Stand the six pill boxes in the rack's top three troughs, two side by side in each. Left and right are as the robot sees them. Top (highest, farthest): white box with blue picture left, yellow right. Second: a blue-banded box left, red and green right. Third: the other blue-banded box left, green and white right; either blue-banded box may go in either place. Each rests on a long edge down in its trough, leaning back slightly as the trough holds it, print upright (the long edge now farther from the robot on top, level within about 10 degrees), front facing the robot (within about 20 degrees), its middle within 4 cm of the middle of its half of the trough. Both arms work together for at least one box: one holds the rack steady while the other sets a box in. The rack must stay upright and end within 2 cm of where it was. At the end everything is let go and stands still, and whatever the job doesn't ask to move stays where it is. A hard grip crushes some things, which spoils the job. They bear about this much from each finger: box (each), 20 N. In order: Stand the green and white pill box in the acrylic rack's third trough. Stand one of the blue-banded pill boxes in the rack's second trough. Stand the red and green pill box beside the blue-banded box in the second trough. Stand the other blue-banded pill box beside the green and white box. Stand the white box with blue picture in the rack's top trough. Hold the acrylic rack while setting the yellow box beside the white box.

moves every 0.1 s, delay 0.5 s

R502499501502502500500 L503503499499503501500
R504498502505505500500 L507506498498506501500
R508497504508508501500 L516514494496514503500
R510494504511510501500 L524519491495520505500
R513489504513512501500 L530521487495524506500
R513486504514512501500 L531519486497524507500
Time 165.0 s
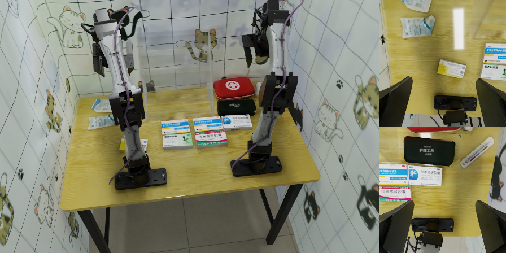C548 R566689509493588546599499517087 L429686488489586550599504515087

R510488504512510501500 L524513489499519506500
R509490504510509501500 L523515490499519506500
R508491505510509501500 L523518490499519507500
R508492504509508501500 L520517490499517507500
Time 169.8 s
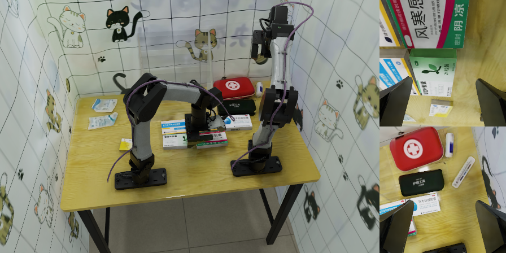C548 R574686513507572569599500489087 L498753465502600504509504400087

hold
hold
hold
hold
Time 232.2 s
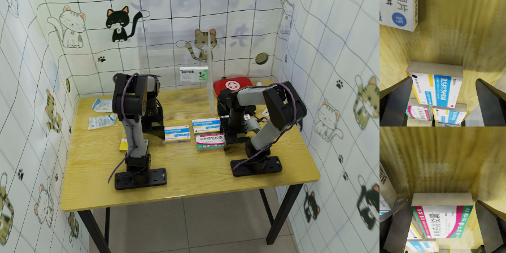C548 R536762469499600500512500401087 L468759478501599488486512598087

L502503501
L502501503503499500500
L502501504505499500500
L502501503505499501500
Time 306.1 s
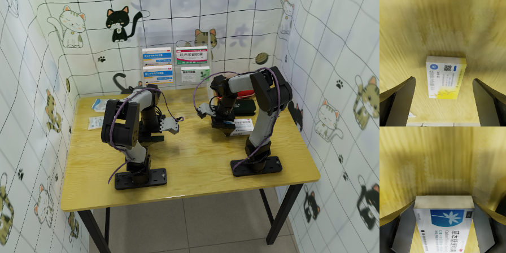C548 R538760486480598497490502600074 L454753463509600502499502400079

R486460517511508505500
R481453524514508506500
R486459521512507505500
R486458521513507506500
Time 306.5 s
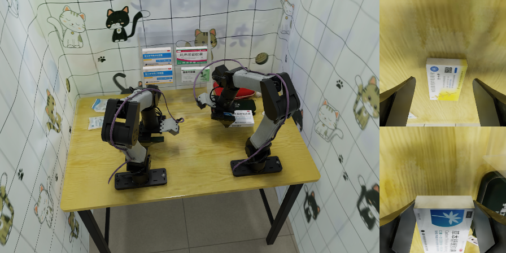C548 R535747488475597506493492599074 L454754463509600502498502400079

R486456523514508506500
R481449527517509507500
R484455523515507506500
R484455524516508507500
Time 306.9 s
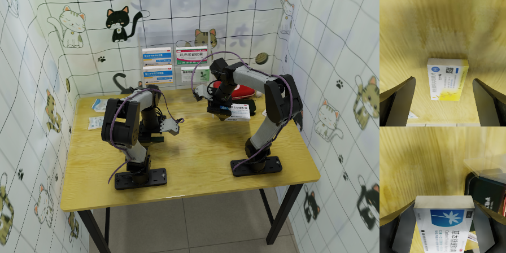C548 R530739492470594514498485599074 L454754463509600502497502400079

R483453527517509508500
R478445532519509510500
R481452528517508509500
R481452528517508509500
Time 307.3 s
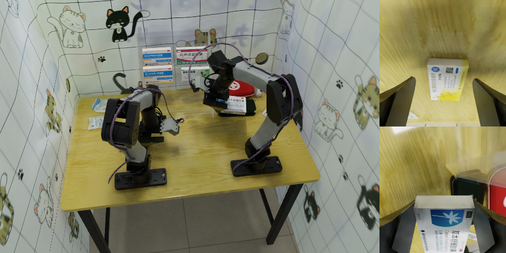C548 R526729497467591524504476597074 L454754463509600502497502400079

R480452527517509508500
R477446529519509510500
R474441531521510511500
R475440531521511512500
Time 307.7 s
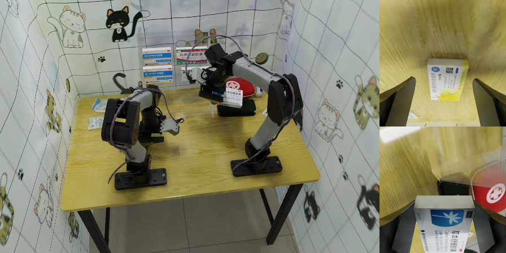C548 R522722501464587533510468594074 L454754463509600502497502400079

R476441530521511512500
R477439530521511512500
R477437530522512513500
R477436530522512513500
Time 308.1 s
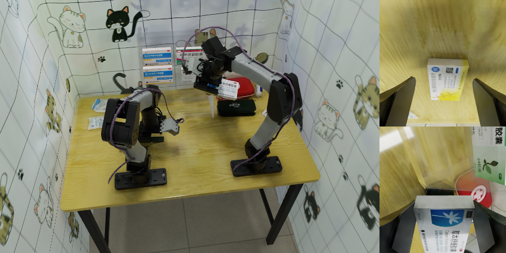C548 R517713506461581544516459590074 L454754463509600502497502400079

R477435531522512514500
R478434532522512514500
R478433533522511514500
R478432532522511515500
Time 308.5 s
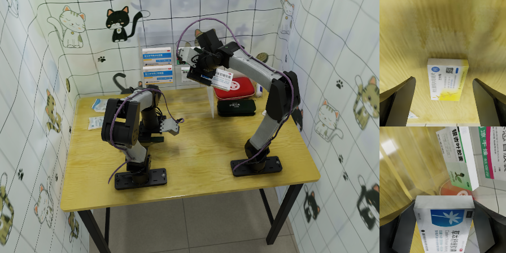C548 R510703511459572556524449583074 L454754463509600502497502400079

R478431532522511515500
R478431531522511515500
R484441524518509514500
R486441523518509514500
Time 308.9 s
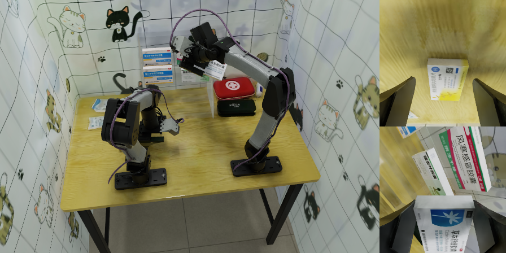C548 R503691519459559569533439572074 L454754463509600502497502400078

R486438524519510514500
R481431527521510515500
R485440520518509514500
R487441520518508513500
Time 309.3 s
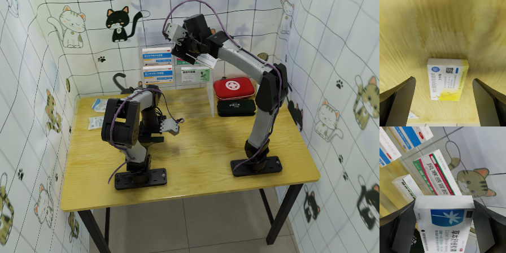C548 R496680527460547579541432561074 L454754463509600502497502400078

R488440522518509513500
R484433527520509514500
R487440522518508513500
R488442522519508513500
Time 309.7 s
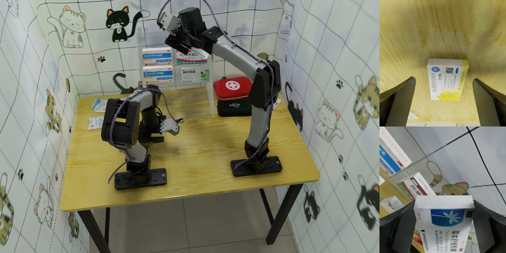C548 R491671534462536585549430551074 L454754463509600502497502400078

R489442522519509513500
R488440524520509514500
R492447518517508512500
R495453514516507511500
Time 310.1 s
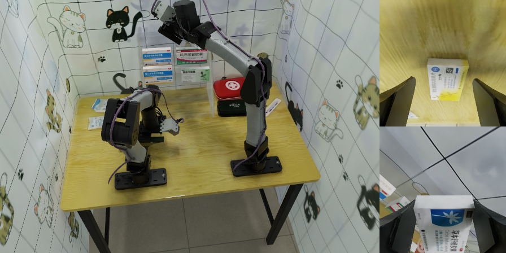C548 R486663540464526590555428543074 L454754463509600502497502400078

R497456512515507511500
R498458511515507512500
R498467508513506511500
R500474504510505509500
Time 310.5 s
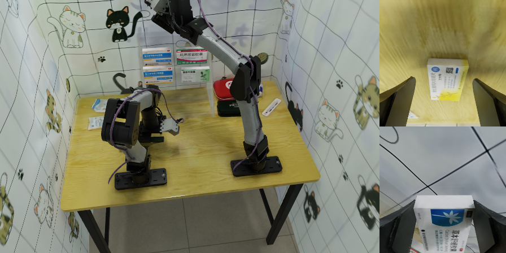C548 R481655548467513594561427531074 L454754463509600502497502400078

R500477501509504508500
R500479500508504508500
R498483500507503507500
R496489500506503506500
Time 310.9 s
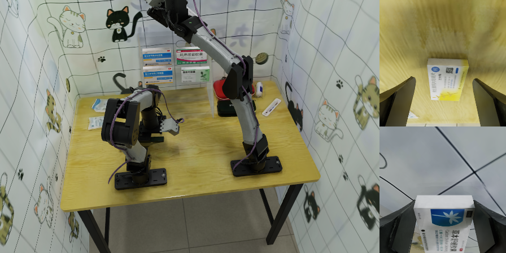C548 R477651553470505595565428524074 L454754463509600502497502400079

R495492500505503506500
R496492499505503505500
R497489498505502505500
R499487498505502505500
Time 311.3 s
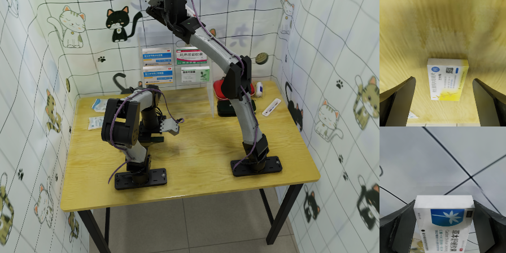C548 R477649554472500596567429520074 L454754463509600502497502400079

R500485498505502506500
R500484497505502506500
R500486498505502505500
R500489498503502504500
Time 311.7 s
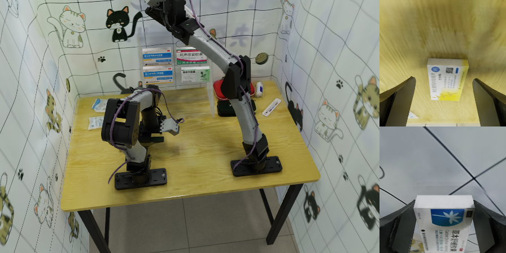C548 R476651555472500596567428520074 L454754463509600502497502400078

R501493499502501502500
R501496500
R501496500
R501497500
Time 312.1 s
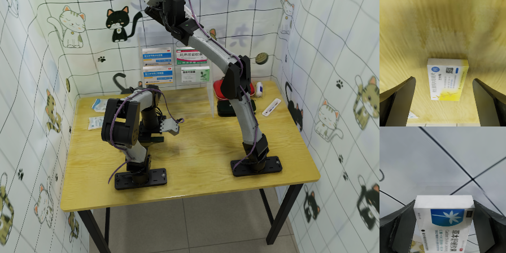C548 R476649555473497596569430518074 L454754463509600502497502400078

R501497500
R501497500
R501497500
hold
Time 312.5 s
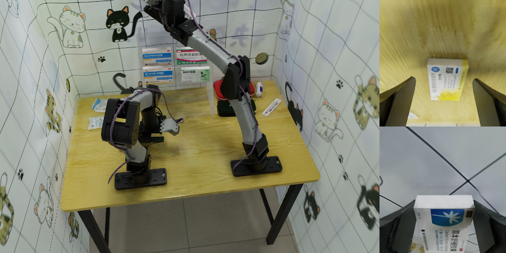C548 R475648554474495596571431515074 L454754463509600502497502400078

hold
R500502501
R500502501
R500502500
hold
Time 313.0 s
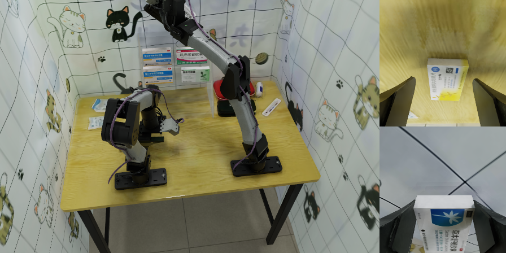C548 R476647554474494596571431515074 L454754463509600502497502400078

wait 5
R500503500 L498502499
R500504500 L497504497
R500507501498501498500 L497508497499501500500
R499510501498501498500 L497510498
R499513501497501497500 L498510502
R498515501497501497500 L498509505
R496518501497501497500 L499506509504501499500
R494520501497501497500 L500504511504501499500
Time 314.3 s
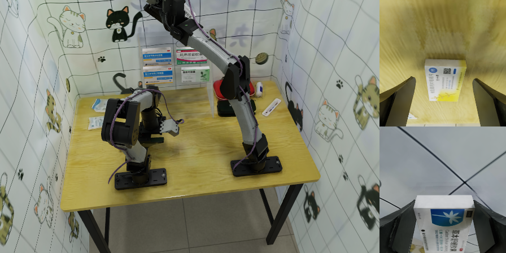C548 R476647554474494596571431515074 L454755462508600500497501400078

R490523500497501497500 L500502511504501499500
R487523498 L500501511504501499500
R481527496 L500502510505500499500
R477531496 L500503510505500500500
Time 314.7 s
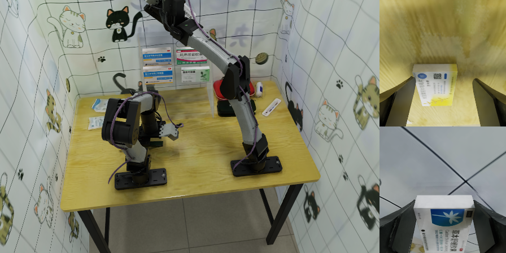C548 R476648554475495597570431515074 L453758459508600497496497400078

R476530496 L500505509504500500500
R476529497 L500506508503500500500
R474532497 L500508507
R469540497 L500509506
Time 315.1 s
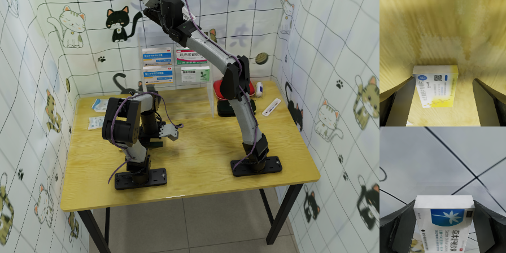C548 R474653554475498597568429516074 L453759460508600497495497400078

R468544497497498501500 L500508506503500499500
R473538495 L500506507503500499500
R483522496500500503500 L500504508504500499500
R491510498501501505500 L500502508503500500500
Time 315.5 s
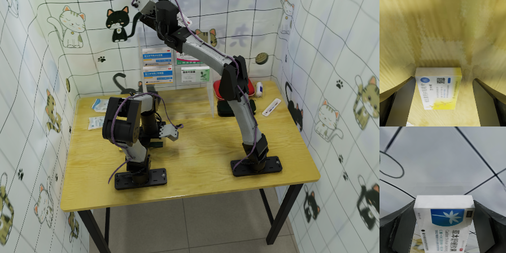C548 R471656553477496597568428513074 L453760460508600498496498400078

R495505498501501505500 L500501507503501500500
R495506499501500504500 L500501507
R495508499500500503500 L501500506
R495509499500500503500 L501500505
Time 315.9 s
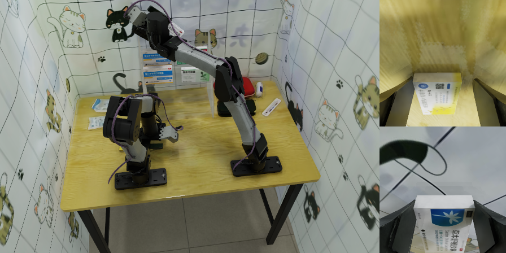C548 R462669552474500597565426517074 L453763460508600498496498400078

R494508498500500503514 L500500503
R494508499499500502512
R494505499499500502509
R494503500
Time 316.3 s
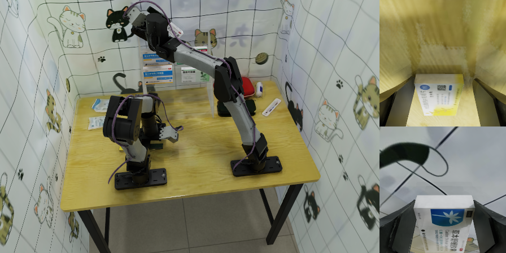C548 R462668552475498597567427516074 L453763461508600499495499400078

R495500499
R496497498
R495497493
R495496488
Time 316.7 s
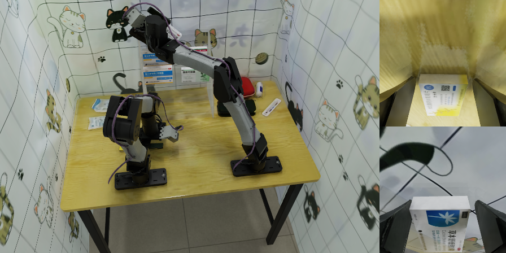C548 R460669551475498597568428516086 L453763462508600500495501400078

R494495479
R495494472
R500493469
R504490468
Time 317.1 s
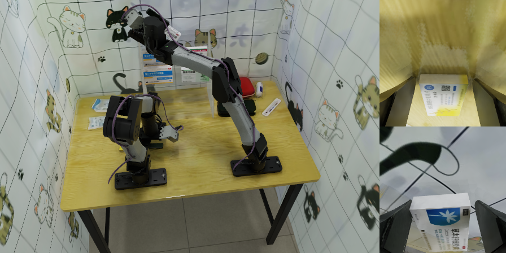C548 R459671551476498597569429516086 L453763462508600500495501400078

R515495470495502502500
R526496474492505507500
R540497477490507511494
R548498479490508512494
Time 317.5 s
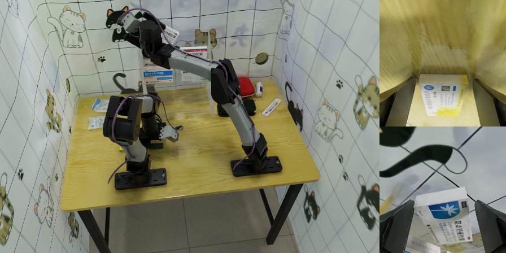C548 R455672545475498597569430516085 L453763462508600500495501400078

R548502479490507512489
R546507480490507512489
R544512481490506511489
R544516481489507510489
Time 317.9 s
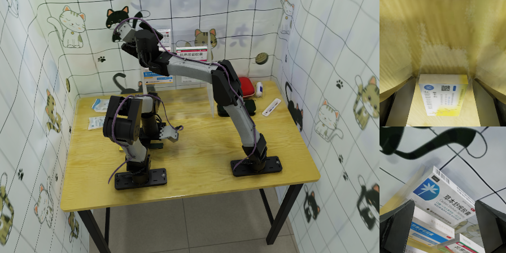C548 R455679537476504597569430520085 L453763462508600500495501400078

R535507486492505508489
R536506486492506508489
R539509484492506509489
R545515481490506509489
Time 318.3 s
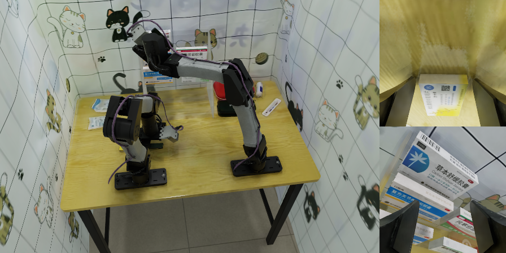C548 R466684531481512597577440522070 L453763462508600500495501400078

R537506486493506507491
R537506488493506508495
R539510488492506508500
R546519484489507508500
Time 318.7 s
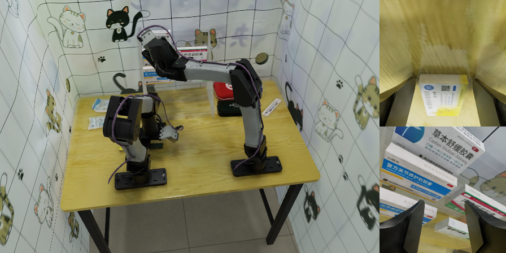C548 R473692527483520597582448525055 L453763462508600500495501400078

R537510488492505506500
R535510487491504507500
R536515486490504508500
R542522483488505508500
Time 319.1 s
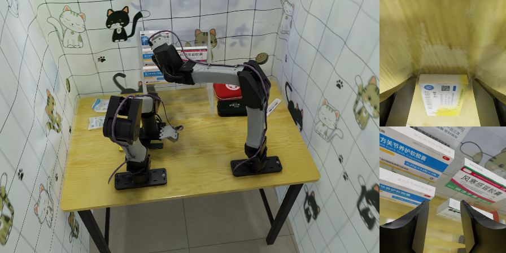C548 R482699521486527595587457525044 L453763462508600500495501400078

R534514486491504506500
R533514485491504507500
R534517484490504508500
R541524481488505508500
